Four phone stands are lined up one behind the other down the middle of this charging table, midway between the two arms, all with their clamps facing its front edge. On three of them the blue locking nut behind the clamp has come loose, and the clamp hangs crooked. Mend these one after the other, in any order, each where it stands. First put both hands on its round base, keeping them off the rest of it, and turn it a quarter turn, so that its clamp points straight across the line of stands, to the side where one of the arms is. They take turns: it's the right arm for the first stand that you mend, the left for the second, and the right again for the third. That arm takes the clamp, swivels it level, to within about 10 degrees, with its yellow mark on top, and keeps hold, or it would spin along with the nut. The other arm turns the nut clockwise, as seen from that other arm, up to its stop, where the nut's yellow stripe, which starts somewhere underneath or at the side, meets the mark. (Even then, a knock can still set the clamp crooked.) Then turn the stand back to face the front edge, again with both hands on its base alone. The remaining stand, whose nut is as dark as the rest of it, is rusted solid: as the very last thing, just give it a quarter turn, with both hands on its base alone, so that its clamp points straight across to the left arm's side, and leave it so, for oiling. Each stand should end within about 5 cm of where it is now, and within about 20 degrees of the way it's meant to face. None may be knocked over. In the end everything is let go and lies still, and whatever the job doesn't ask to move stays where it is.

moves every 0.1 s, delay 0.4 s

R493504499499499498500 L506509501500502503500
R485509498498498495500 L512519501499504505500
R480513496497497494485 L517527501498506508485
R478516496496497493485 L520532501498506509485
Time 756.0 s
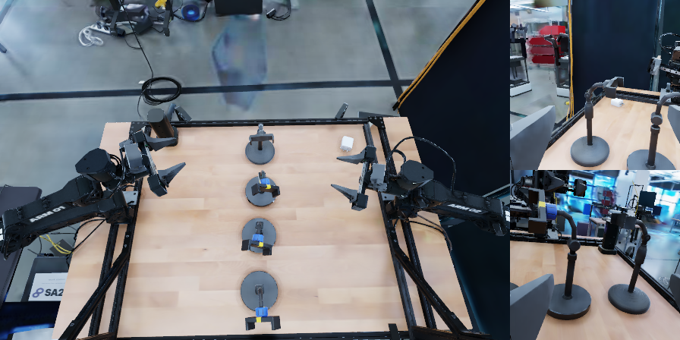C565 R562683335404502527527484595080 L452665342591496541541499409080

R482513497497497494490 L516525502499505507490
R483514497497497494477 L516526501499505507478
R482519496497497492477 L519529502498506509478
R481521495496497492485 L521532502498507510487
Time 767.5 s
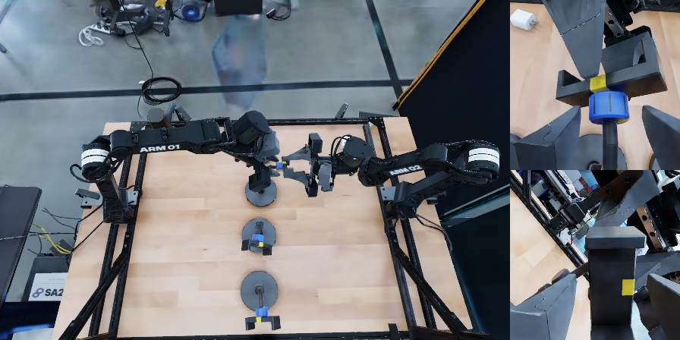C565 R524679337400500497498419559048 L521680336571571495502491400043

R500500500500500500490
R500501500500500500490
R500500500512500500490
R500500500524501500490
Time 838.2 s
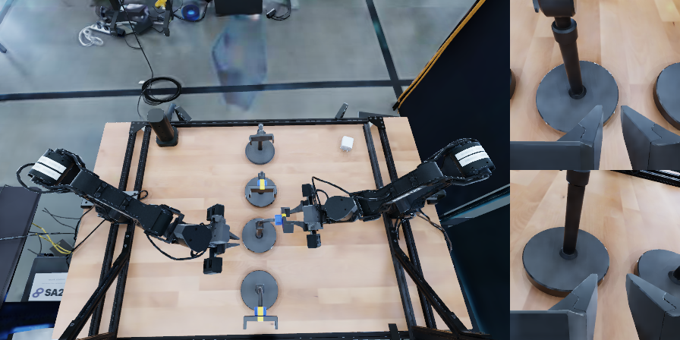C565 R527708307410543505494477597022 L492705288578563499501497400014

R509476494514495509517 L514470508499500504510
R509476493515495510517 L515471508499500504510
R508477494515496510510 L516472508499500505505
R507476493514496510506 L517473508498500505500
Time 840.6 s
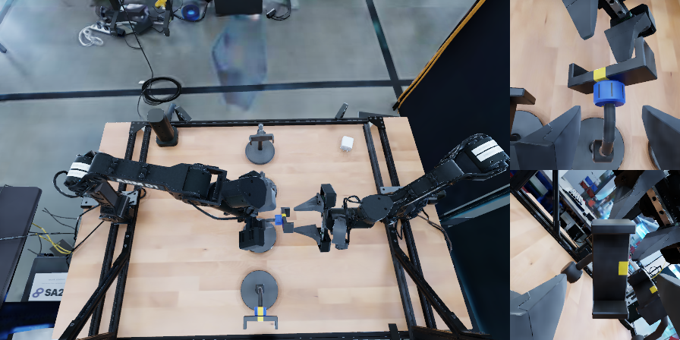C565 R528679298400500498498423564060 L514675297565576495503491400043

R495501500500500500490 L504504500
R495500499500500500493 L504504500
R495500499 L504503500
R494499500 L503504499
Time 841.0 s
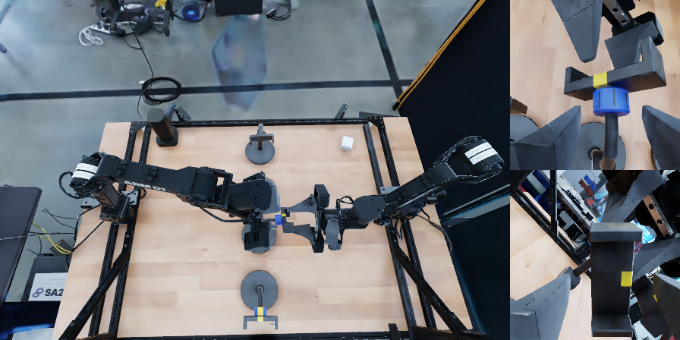C565 R525679298400500498499423564055 L517678297565576495503491400043

R496500500 L502503499
R498499500500500500471 L501501500
R500501500500500500471 L501500500
R500500500500500500481
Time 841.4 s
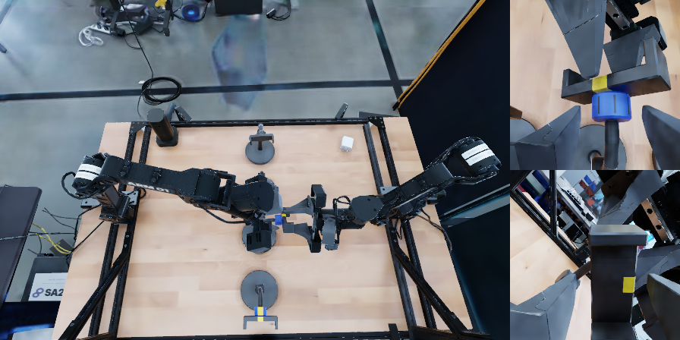C565 R523679298400500498499423564048 L518680297564576495503491400043

R500500500500500500490
R500501500500500500490
R500500500500500500490
R500500500513500500490
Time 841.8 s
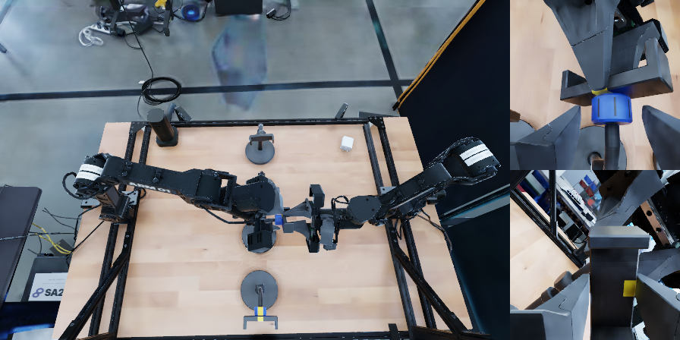C565 R522679298400500498499424564030 L519680297564576495503491400043

R500500500527501500490
R500500500534501501490
R500501500534501500490
R500501500533501500490
R500500501534501501490
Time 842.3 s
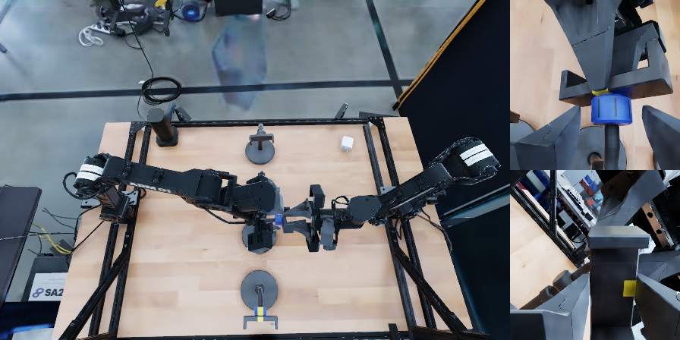C565 R522679298400500498499417556030 L519680297564576495503491400043

R500501500521500500490
R500500500507500500490
hold
hold
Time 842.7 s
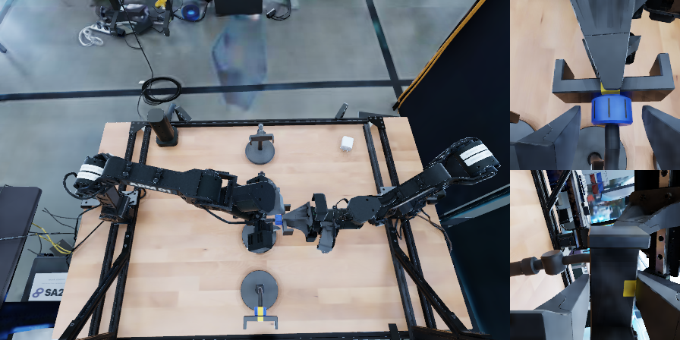C565 R522679298400500498500401513030 L519680297564576495503491400043

hold
hold
L500500500500501500474
L500500500500501500474
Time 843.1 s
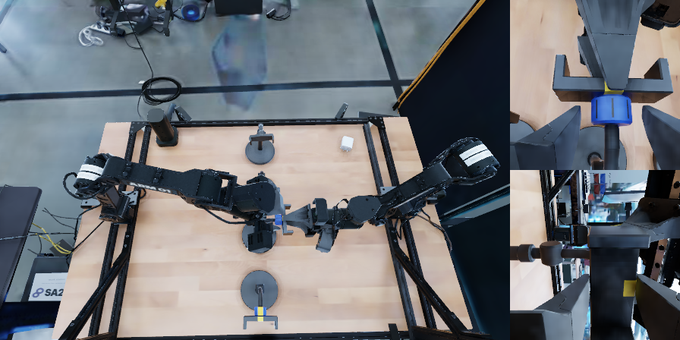C565 R522679298400500498500400500030 L519680297565576495503491400043

L499500501508500500483
L499500501516499501490
L500499501521500500490
L500500502520500500490
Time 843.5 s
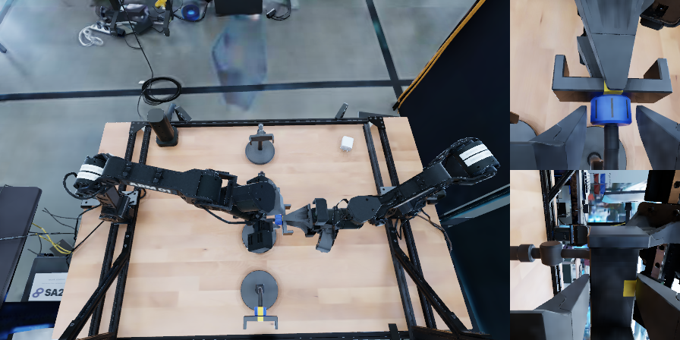C565 R522679298400500498500400500030 L519680297564576495503491400031

L500500501520500500490
L500500500520500501490
L500499501520499501490
L500500501520499501490
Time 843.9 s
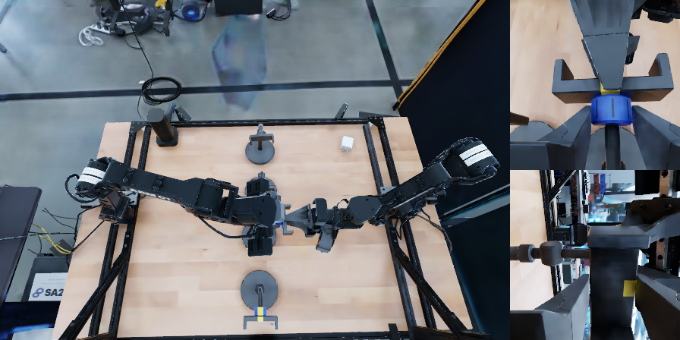C565 R522679298400500498500400500030 L519680297564576511503512401028

L500500500520500501490
L500499501520500501490
L500500501520499501490
L500500500519500500490
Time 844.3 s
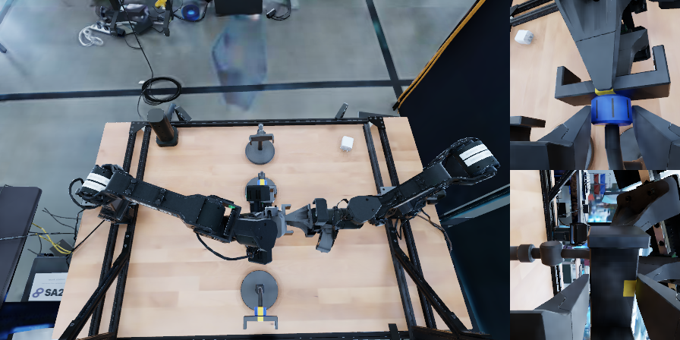C565 R522679298400500498500400500030 L519680298564571529502535407028

L500499500520500500490
L499500501520500501490
L499499501520499501490
L500501501520499501490
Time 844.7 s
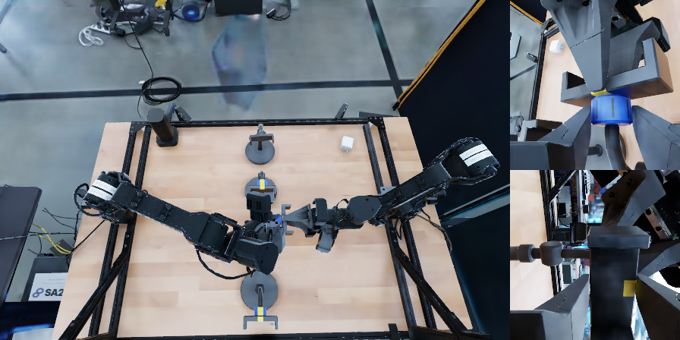C565 R522679298400500498500400500030 L519680298563560549502563422028

L500500500520500501490
L500500500520500501490
L500500501520499501490
L499500500520499501490
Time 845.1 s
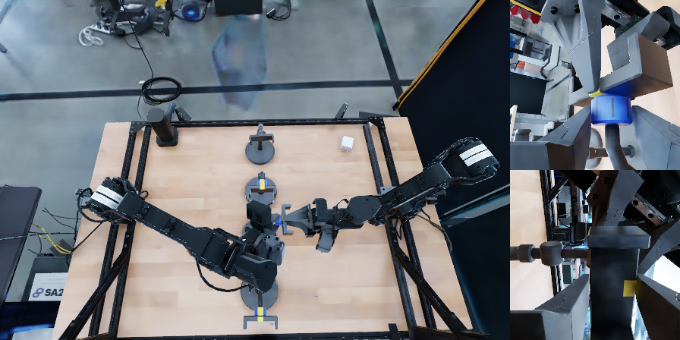C565 R522679298400500498500400500030 L519680298563544564502581442028

L499499500512500501517
L500501500505500501517
L500500500500500500513
hold
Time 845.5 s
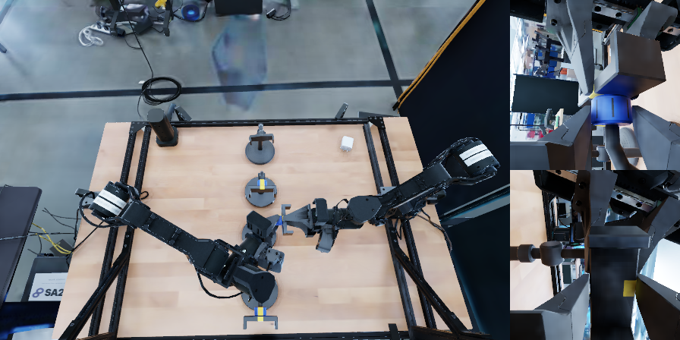C565 R522679298400500498500400500030 L519679298563525574501594467028

hold
hold
hold
L500499500492500500500
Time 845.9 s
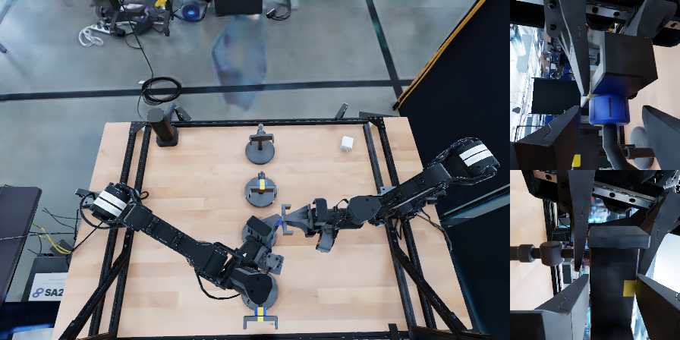C565 R522679298400500498500400500030 L519680298563520575500597474043

L500499500484501499500
L500500500480501499500
L501501500480500499500
L500501500480500500500
L500501499480500499500
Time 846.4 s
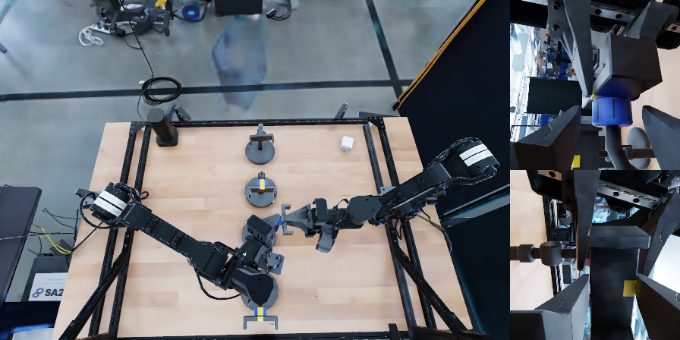C565 R522679298400500498500400500030 L519679298563525574501595468043

L500501499480501499500
L501500499480501499500
L500501499480501500500
L500500500480500500500
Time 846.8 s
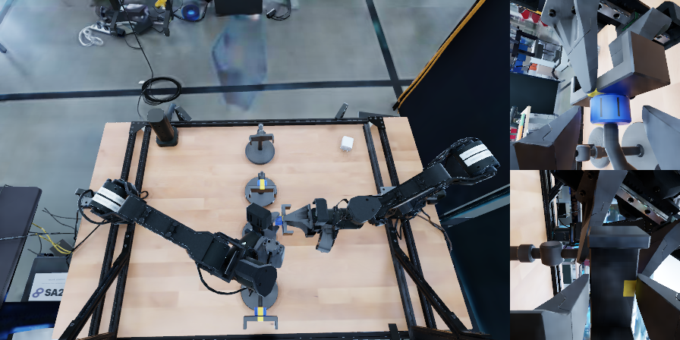C565 R522679298400500498500400500030 L519680298563544564501582443043

L500500499480500499500
L500500499480501499500
L500501500480501500500
L500501500480500500500
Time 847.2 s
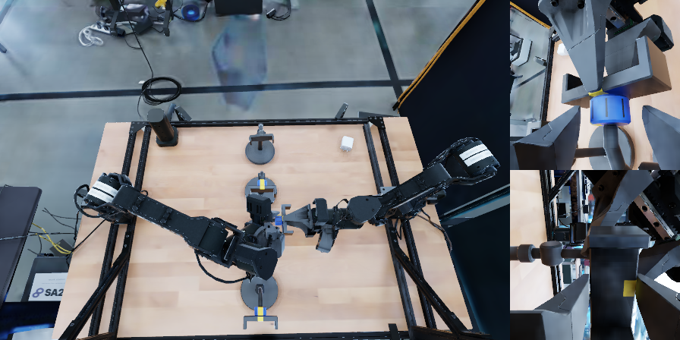C565 R522679298400500498500400500030 L519680298564559549501563423043

L500500499480500499500
L500500498480501499500
L500500499480501500500
L500500498480501500500
